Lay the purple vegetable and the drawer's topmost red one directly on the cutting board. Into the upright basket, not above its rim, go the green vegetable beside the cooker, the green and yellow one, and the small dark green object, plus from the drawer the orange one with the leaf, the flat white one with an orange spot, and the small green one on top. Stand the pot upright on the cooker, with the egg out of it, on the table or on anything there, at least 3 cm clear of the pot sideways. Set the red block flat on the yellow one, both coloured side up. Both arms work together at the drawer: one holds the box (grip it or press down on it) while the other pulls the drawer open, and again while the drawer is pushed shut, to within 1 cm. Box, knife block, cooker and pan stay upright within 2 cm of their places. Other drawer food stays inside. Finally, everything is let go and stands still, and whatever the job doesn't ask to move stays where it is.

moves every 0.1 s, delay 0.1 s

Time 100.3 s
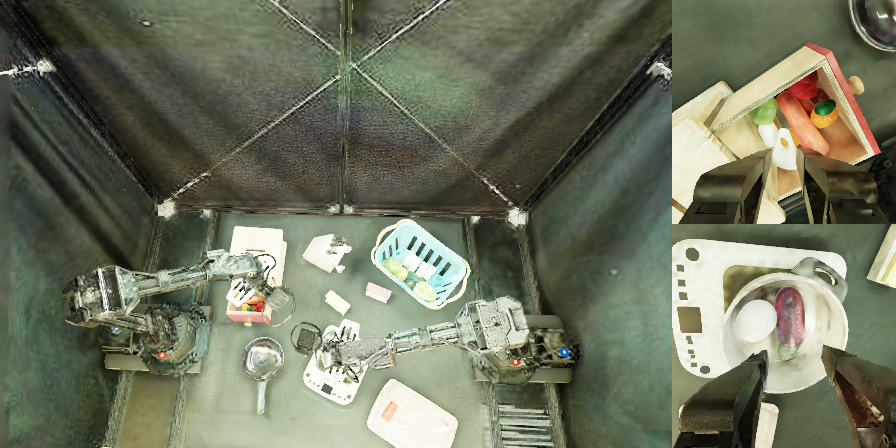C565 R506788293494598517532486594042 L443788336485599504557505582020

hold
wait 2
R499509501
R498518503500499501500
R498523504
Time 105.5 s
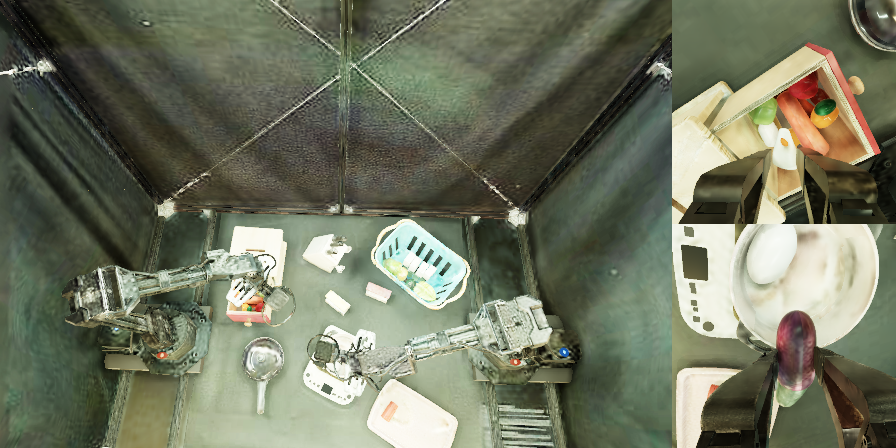C565 R519788284494599512527490596027 L443788336485599504557505582020

R521492477498497503490
R521495478498497503490
R525499477498498502490
R530499472497497502490
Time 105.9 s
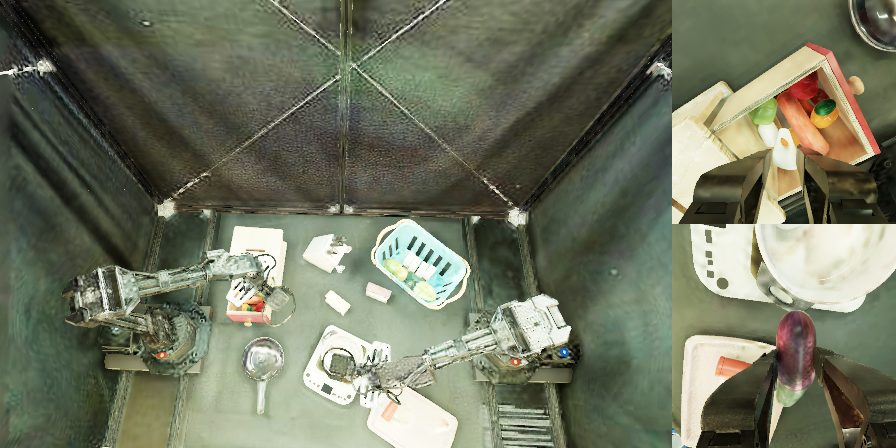C565 R527789277492599510525492597027 L443788336485599504557505582020

R522498477498497501490
R521501478498497502490
R524504477497498502490
R529506472497497502490
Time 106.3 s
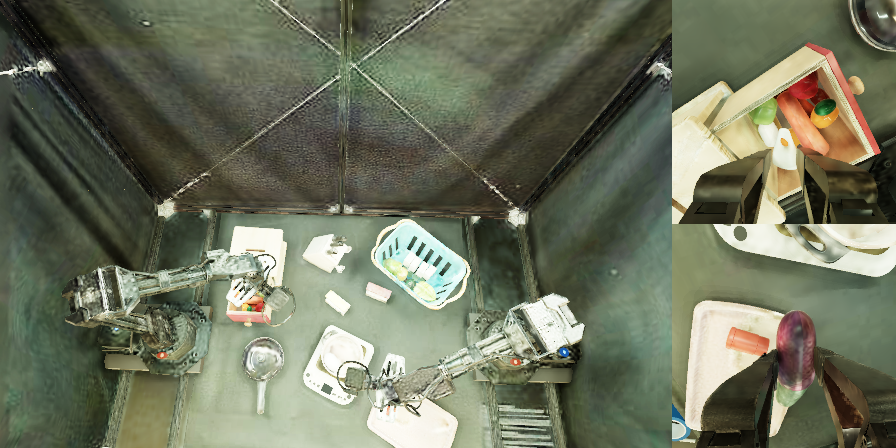C565 R536791269491599507522495597027 L443788336485599504557505582020

R521503479498497502490
R520505480498497502490
R523510479498497501490
R528513474497497501490
